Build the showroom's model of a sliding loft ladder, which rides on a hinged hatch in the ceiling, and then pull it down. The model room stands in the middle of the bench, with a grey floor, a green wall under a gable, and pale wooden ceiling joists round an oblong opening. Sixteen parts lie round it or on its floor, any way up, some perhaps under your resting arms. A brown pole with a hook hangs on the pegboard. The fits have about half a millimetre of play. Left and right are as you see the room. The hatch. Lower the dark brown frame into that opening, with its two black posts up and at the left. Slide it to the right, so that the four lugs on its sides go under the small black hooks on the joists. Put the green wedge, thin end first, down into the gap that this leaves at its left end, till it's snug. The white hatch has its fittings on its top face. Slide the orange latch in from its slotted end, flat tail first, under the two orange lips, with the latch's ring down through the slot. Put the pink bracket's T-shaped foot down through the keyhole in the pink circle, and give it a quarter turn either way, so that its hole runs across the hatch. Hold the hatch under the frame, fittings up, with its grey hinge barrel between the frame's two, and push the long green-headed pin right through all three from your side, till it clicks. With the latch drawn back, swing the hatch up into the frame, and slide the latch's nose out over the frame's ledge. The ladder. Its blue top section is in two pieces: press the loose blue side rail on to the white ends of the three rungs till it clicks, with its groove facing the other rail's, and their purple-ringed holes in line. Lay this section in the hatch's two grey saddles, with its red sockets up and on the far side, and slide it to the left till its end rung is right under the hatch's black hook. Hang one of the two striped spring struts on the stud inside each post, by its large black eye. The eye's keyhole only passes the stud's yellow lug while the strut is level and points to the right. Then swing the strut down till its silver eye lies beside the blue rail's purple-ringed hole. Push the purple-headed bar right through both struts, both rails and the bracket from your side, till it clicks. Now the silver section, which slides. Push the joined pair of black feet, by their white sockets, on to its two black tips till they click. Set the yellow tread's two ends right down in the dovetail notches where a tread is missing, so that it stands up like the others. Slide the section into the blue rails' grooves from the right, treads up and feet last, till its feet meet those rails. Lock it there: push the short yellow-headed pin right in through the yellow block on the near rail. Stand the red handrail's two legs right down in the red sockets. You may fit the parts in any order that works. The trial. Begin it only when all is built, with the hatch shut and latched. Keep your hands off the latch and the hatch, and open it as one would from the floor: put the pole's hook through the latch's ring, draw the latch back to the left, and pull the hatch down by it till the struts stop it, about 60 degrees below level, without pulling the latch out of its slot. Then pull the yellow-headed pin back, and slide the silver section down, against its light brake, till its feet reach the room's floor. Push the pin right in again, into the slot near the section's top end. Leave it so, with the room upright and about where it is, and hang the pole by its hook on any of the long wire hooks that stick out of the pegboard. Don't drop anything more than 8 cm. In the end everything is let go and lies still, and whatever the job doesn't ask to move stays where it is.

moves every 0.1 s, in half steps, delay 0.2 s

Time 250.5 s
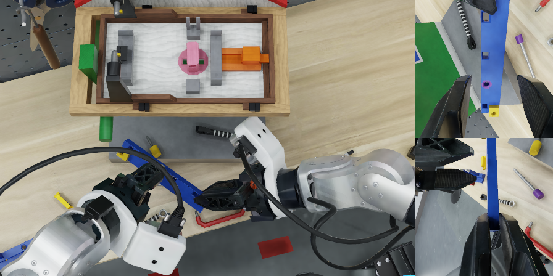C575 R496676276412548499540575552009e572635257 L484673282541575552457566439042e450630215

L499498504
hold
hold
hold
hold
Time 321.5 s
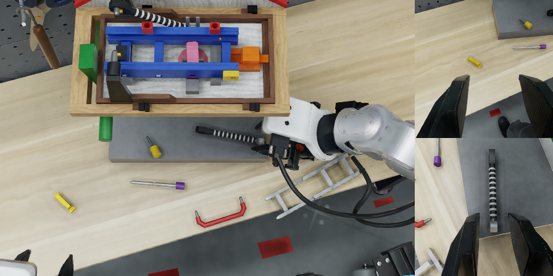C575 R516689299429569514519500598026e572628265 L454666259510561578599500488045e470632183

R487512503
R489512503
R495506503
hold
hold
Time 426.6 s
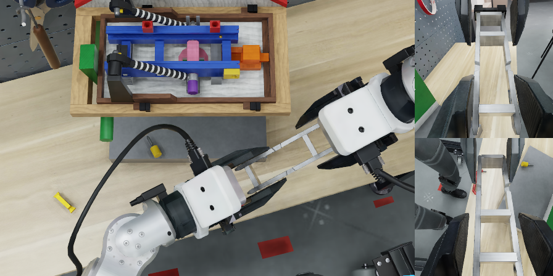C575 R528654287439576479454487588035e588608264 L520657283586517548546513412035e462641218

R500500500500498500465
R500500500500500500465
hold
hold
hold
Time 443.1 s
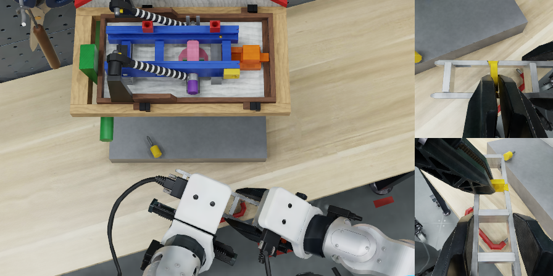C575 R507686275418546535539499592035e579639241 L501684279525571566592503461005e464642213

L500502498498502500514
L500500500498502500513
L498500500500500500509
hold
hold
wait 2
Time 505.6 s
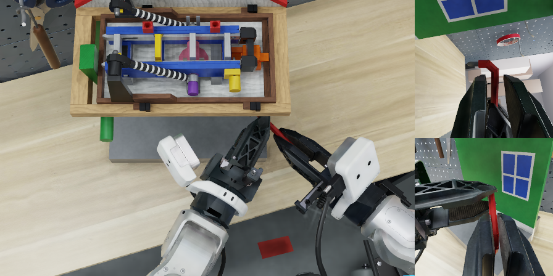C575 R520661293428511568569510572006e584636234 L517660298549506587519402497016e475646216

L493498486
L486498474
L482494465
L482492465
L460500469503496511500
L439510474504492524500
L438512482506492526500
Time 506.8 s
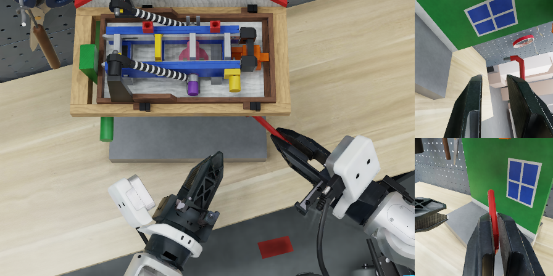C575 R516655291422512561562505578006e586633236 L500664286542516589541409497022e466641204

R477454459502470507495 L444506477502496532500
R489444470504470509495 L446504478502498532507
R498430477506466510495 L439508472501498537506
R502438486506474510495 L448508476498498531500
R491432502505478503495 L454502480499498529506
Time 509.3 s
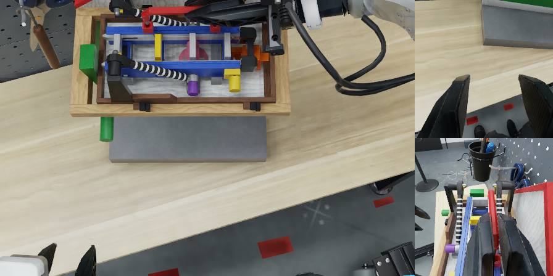C575 R494617310404527498498501600006e569608277 L459668261515557581599484493044e447609190

R500492506 L475492492497506520500
R499492506 L477490494497504518500
R499492506 L477490494497504518500
R499490506 L477492494497504518500
R499488506 L480492497498504514500
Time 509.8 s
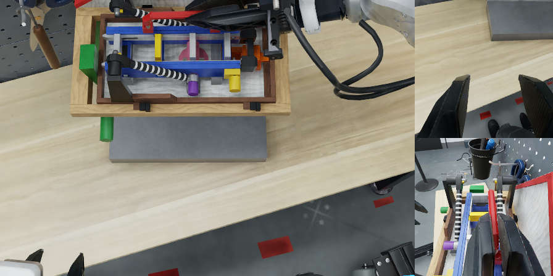C575 R494619309404527498498501600006e569609276 L456667259512561579599494490044e446605191

R499486506 L485494502499502510500
R499484506 L489496503500500506500
R499484506 L489498501
R499482506 L490500499
R499482506 L490500499
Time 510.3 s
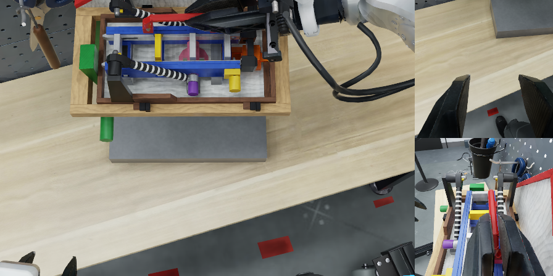C575 R494620309404527498498501600006e569610276 L455666258510562578599498488044e446603191

R499484506 L492500500
R499486504 L492500498
R500490502 L494500499
R500494500
R500496500
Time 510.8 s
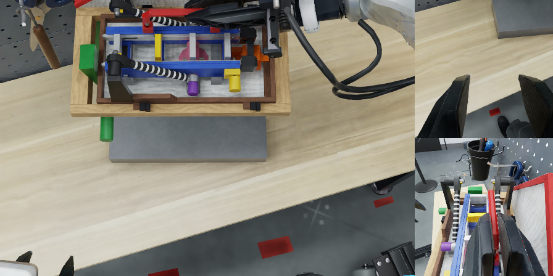C575 R494618310403526499499500600006e569610276 L454666258509562578599500488044e446603191

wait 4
R502504500
R501506502
R501506502
R501506502
R500506500
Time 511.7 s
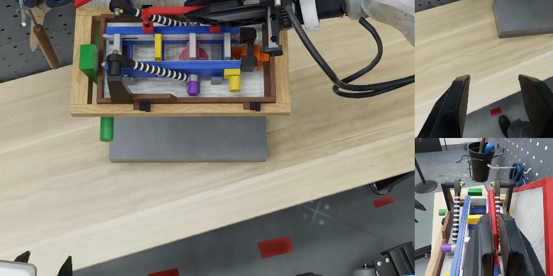C575 R494618311403525499499500600006e569610276 L454666258509562578599500488044e446603191

R500506500
R500506500
R500506500
R500504500
hold
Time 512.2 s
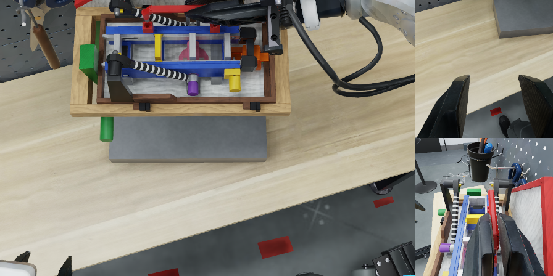C575 R494618311403525499499500600006e569610276 L454666258509562578599500488044e446603191

hold
hold
hold
R500502498
R500504498
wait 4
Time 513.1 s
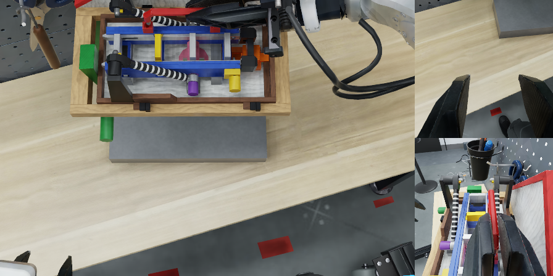C575 R494619310403526499499500600006e569610276 L454666258509562578599500488044e446603191

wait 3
R500504500
R500510500
R500512500
R500514502
R500510502
R501508502
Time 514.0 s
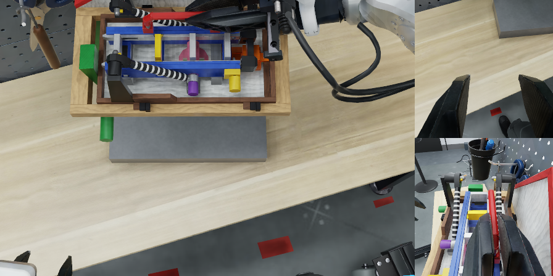C575 R494620310403525498498499600006e569611276 L454666258509562578599500488044e446603191

R500506500
R500506500
R500506500
R502506500
R502504500
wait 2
R500506500
R500510500
R502512500
R502510499498502500494
R502506499
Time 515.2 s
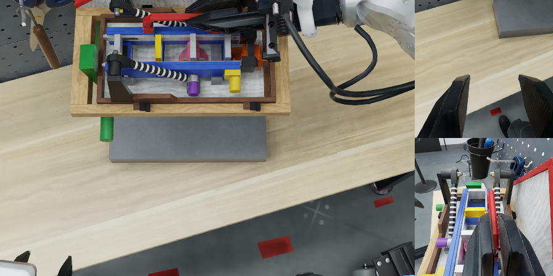C575 R494622310403525499499500600006e569612276 L454666258509562578599500488044e446603191

R500504498
R502502500
R502500500
hold
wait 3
R502500500500500500514
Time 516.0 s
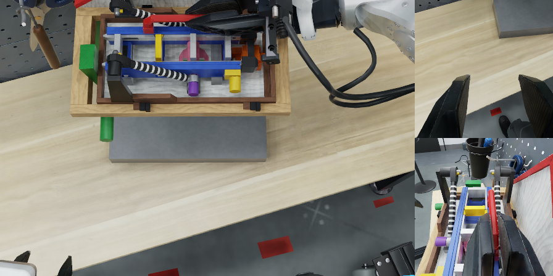C575 R494622310403525500500500600006e569612276 L454666258509562578599500488044e446603191

R502500500500500500513
R500498500502500500509
R498494501
R498494500
R498494500
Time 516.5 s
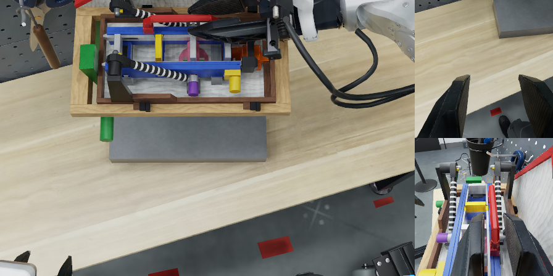C575 R495623310404527499500502600017e569612276 L454666258509562578599500488044e446603191

R498496500
hold
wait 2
R518494501 L487500526511490505500
R539488500 L474500553522480510500
R554482499 L470502569528474511496
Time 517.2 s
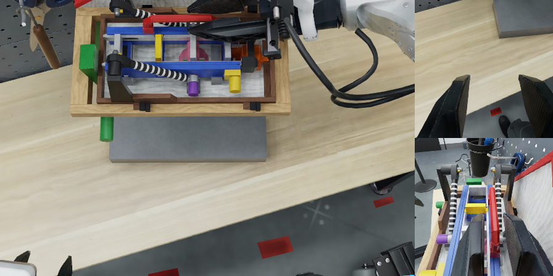C575 R495623311404526500500500600017e571612275 L453665260508560580599501490044e446606192

R552480497 L475508564524474510500
R532484496 L486508538515484508500
R535500492489504512500 L494504540513486507494
R546516489481512518500 L498494555519484507495
R546514491481512516500 L502492556519486505500
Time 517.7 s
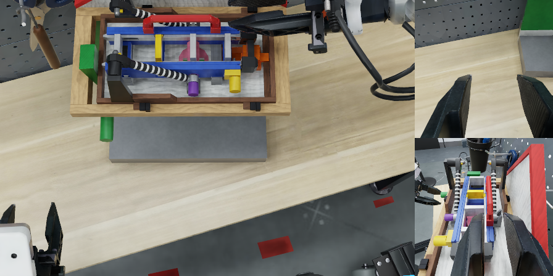C575 R505621310403526500500501600017e578611272 L448665274490543590599507508039e449620195

R544506490487514517506 L507490553517488504500
R550512490489516518506 L514484559519490505500
R557520488488518515500 L518478567523490506500
R552522491494518517524 L523474564521490505500
R550532492498520516524 L529468563521492505500
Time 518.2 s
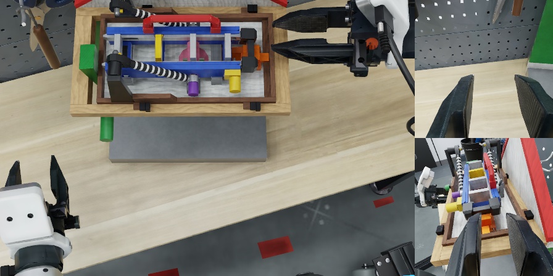C575 R516628308402517508511515598023e585614264 L449661287480528594598507519037e452630201

R549538494500520516512 L536462563521494505500
R534548496500516516521 L525476539513496505500
R521562497499514518521 L514490518505498503500
R517570498498512514511 L507496504
R515580489493514513500 L509494506
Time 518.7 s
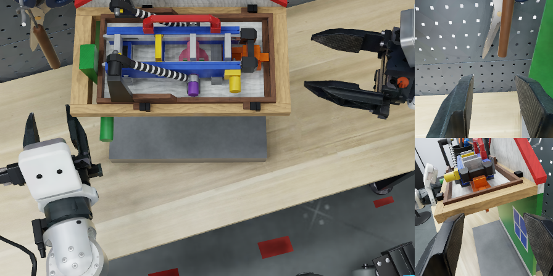C575 R526638306402503522522520595065e588622255 L454656299473515595596506527037e457637211

R513584483489514512500 L509492506
R510584478487514511500 L509492506
R508574477487514509500 L507494504
R506564477487514509500 L505494503
R504552476490512508500 L503494503
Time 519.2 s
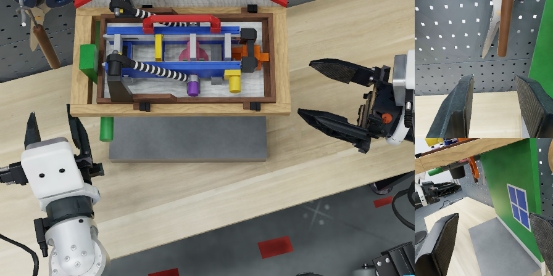C575 R527653303406493533529529591066e582633250 L454655300473514595596507527037e457637211

R505544481490510506500 L504496501
R504534483491508502500
R504530484491508504500
R502528486493510504500
R502528486492512506500
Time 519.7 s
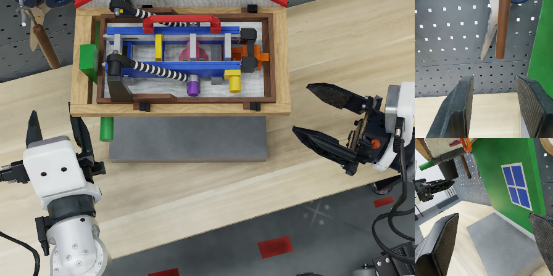C575 R527660301409490540534535587066e578637247 L455655300473514595596507526037e457637212

R503526486493512504500
R503526486491512504500
R503524488491510504500
R503520488493506502500
R502516490
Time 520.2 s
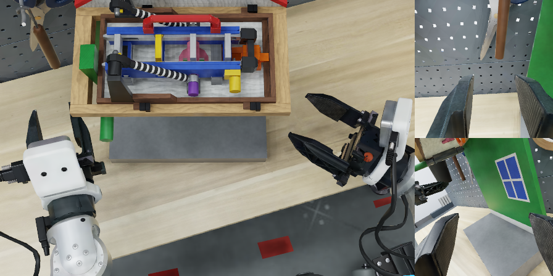C575 R527664300414487549541540582066e575640244 L455655300473513595596506526037e457637211

R501512488
R501510488
R499510487
R499510489
R498508491
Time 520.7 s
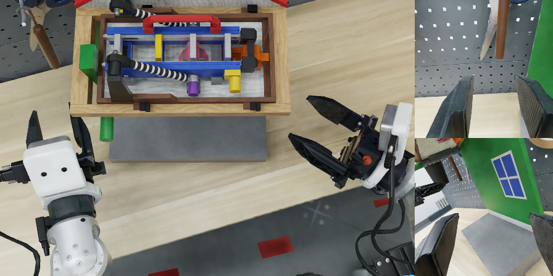C575 R527665299415487550542540581066e574640243 L455655300473514595596506526037e457637211

R498506493
R499504496
hold
hold
hold
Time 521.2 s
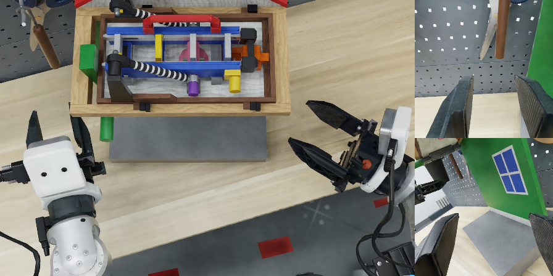C575 R527666298414488550542541581066e574640243 L455655300473514595596506526037e457637212

L498496516502510500500
L498494531504518501500
L494498525502514500500
L488500522500512500500
L490496524502512500500
L489494526502512500500
L488496515500508500500
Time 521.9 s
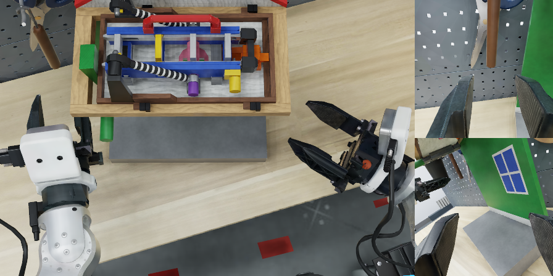C575 R527666298414488550541542581066e574640243 L456654305485511598599506514037e456637215

L491498512500506500500
L488494514502506500500
L487494517502508499500
L489494518500508498500
L487494517500506498500
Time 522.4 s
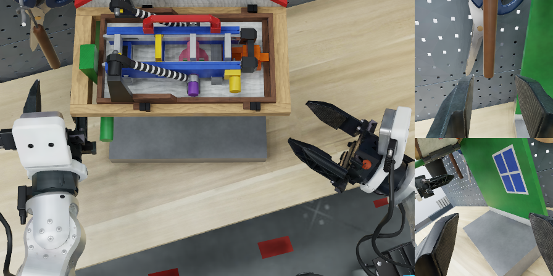C575 R527666298414488550541542581066e574640243 L456654308492511599599507508037e456636218

L488494514
L488498507
L491496504
L491496502
L491494502
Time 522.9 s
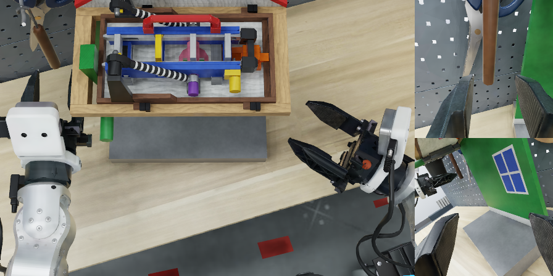C575 R527666298414488550541542581066e574640243 L455653311496511599600506503037e455636220

L491494502
L493496502
L493498502
L496498501
hold
hold
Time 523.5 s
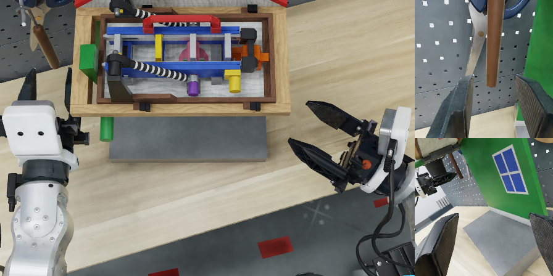C575 R527666298414488550541542581066e574640243 L454653311495510599600505504037e455636221

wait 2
L501500511
L501500519502498500500
L499504520
L501508511
L504508509
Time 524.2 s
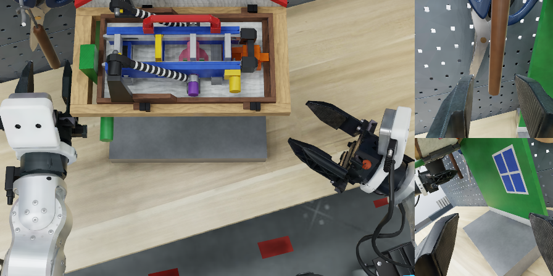C575 R527666298414488550541542581066e574640243 L454652313494509599600505505037e456636222

L507506512
L506508516
L504508516
L503508511
L505506505
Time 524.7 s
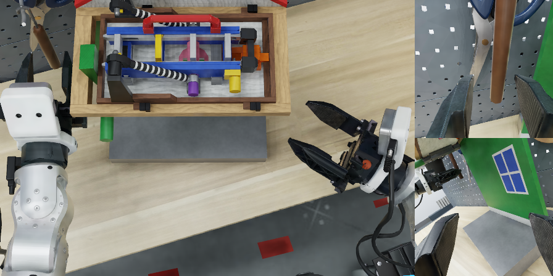C575 R527666298414488550541542581066e574640243 L453652316493509599600505506037e457636225

L508506502
L510504502
L508504502
L508504502
L506502501
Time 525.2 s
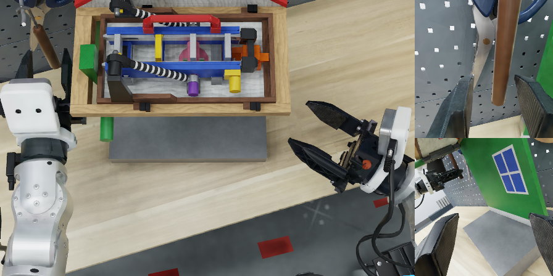C575 R527666298414488550541542581066e574640243 L453653317493510599600505506037e457636226

L504500501
hold
hold
hold
L500500500500498500464
L500500500500498500464
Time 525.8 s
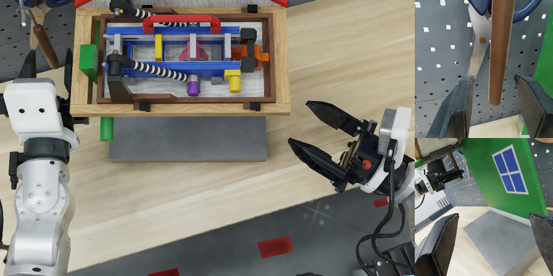C575 R527666298414488550541542581066e574640243 L454653317494510599600506505037e458636227

L502500500500500500479
L500500500500500500489
L500500500500500500489
L500500500500500500489
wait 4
L498488501503500505490
L493476502503500511490
L493466502505500514490
L492464500507500514490
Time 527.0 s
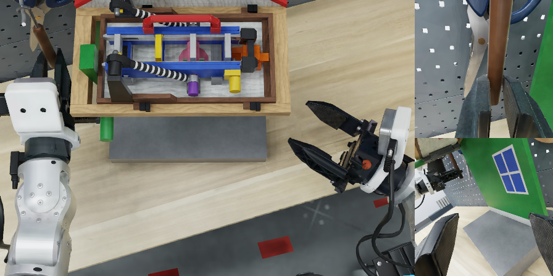C575 R527666298414488550541542581066e574640243 L454652318494509599600508505012e457636226

L498474485508500510490
L502484469510500509490
L502490476509500504490
L495490478507500504490
L491494477505498503490
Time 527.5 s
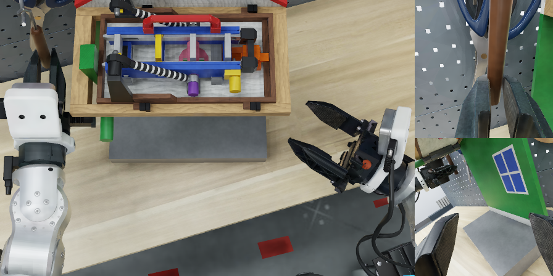C575 R527666298414488550541542581066e574640243 L454648314494503600599514505012e455635223

L490498473
L489494485
L486494488
L486498488
L486500484502498499490
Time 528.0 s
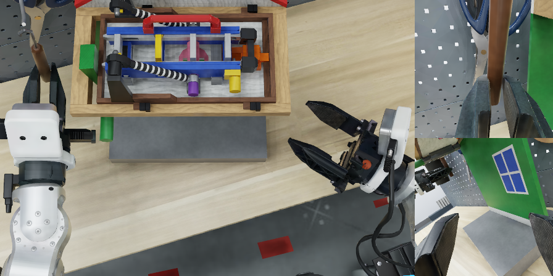C575 R527666298414488550541542581066e574640243 L454648311494502600599515505012e455635219

L486498484
L484498483
L486498488
L489496493
L491496496
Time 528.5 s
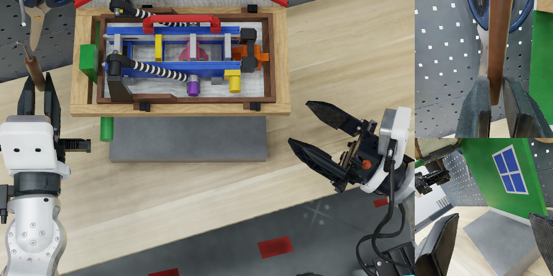C575 R527666298414488550541542581066e574640243 L452649308494501600599515506012e454635217

L491498496
L491498496
L490498498
L492498498
L494500499
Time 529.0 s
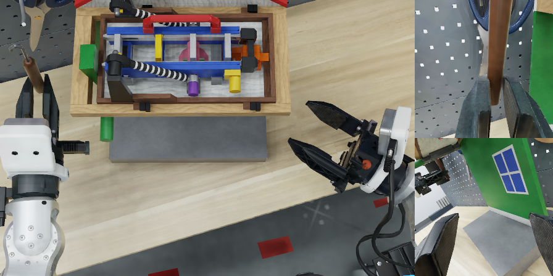C575 R527666298414488550541542581066e574640243 L452648307494501600599515506012e454635217

hold
hold
hold
hold
hold
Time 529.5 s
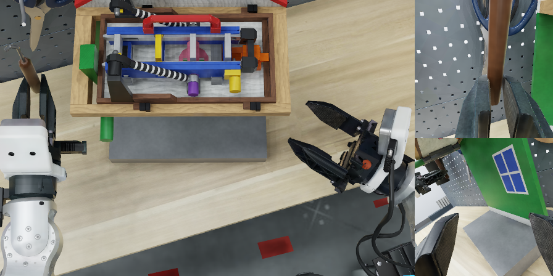C575 R527666298414488550541542581066e574640243 L451648307494500600599515506012e454635216

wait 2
R497504505484494504500 L515506491496514491490
R493506511470488511500 L527510482490526483490
R488502514461484515500 L538514479488532472490
R484498513461482517500 L544514482488532468490
R485496509460482519500 L543518484487528464490
R484490506460482519500 L541520486487526462490
R489488503460482519500 L541520486488524460490
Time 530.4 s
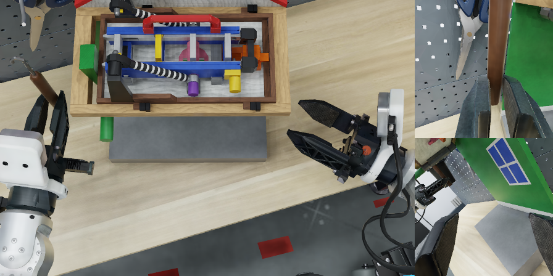C575 R525666300410491543528564572066e575638247 L458652303515509599599496486012e453633214

R487482501460480519500 L540522488486522457490
R485474500462480521500 L541528486484520457490
R488474499460480519500 L543528486484520457490
R489468495462480521500 L545524485484520457490
R491462496462480521500 L548524483482520456490
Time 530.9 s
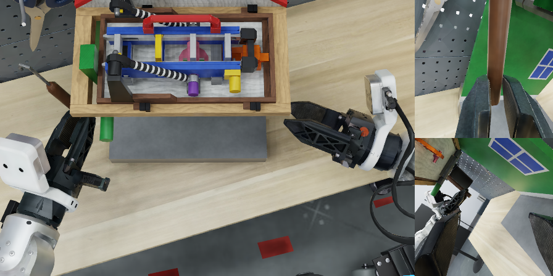C575 R522663300406491532509585552066e576636252 L466656300533510594589464472012e453634213

R494472499476488514500 L550520482482522458490
R498484501490494508500 L552518480482524458490
R499490504 L555514477484526459490
R500492506 L556512473484526459490
R500492508 L555506469483528461490
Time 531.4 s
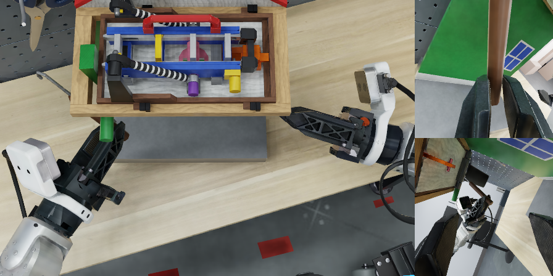C575 R521659299404487525498593537066e576634255 L475660296549509587572439466012e454634214

R500492508 L558502467481528460490
R499494506 L558496465481530462490
R499496504 L557492463483530463490
R501496504 L557488461484532465490
L556484459484532465490
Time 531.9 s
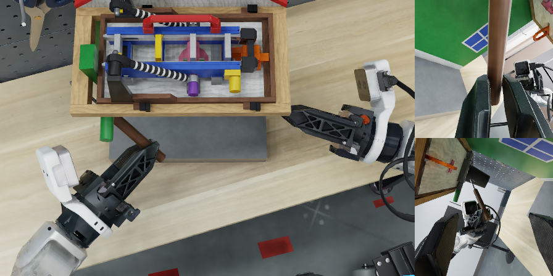C575 R521659299404487525497593538066e576634256 L487660289568502573541416464012e454635215

L556482459482534465490
L558478459482534465490
L560472460484536465490
L559470461484534465490
L565466465485536463490
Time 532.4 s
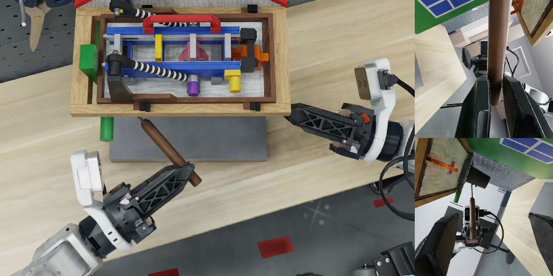C575 R521658299404486525497593538066e576634256 L498655281582491556512406467012e454635218

L566462467485536463490
L569460470484536465490
L567462474486534467490
L550472482489526477490e527518517
L541476486492520482490e527518515
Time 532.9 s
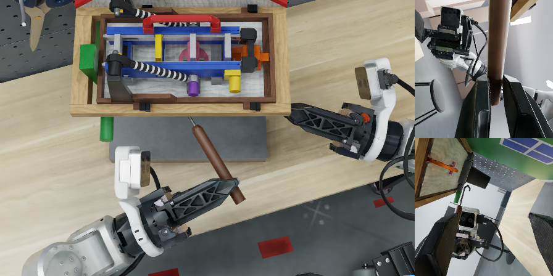C575 R521658300404486525497593538066e576634256 L510648276589476538484404476012e456636222

L536478489495518486490
L535480490495518488490
L533482492497516489490
L525488492496512491490
L520488493496510491490
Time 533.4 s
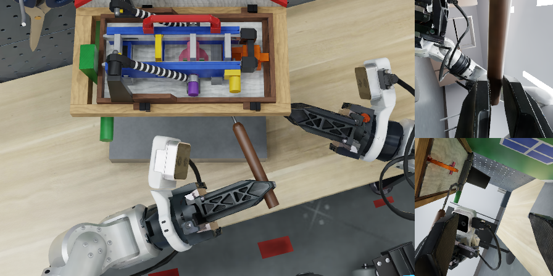C575 R521658300404486525497593538066e576634256 L518642274590465526469406483012e461638226

L520488493496510491490
L522486493498510491490e521510505
L522486493498510493490e521512505
L520488493499510496490
L516492494499508498490
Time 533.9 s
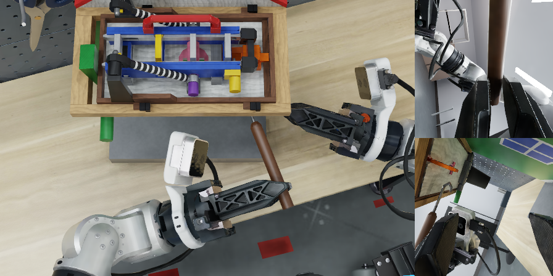C575 R521658300404486525497593538066e576634256 L522640274590461522464408486012e463639228

L514494495499506496490
L509494496499504496490
L507496496
L508494494
L508496494
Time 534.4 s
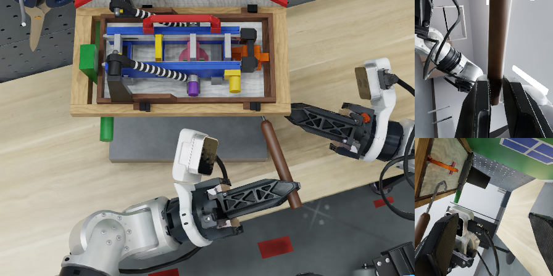C575 R521658300404486525497593538066e576634256 L523640273590461521463408487012e465640229

L507496496
L505496495
L503498497
hold
hold
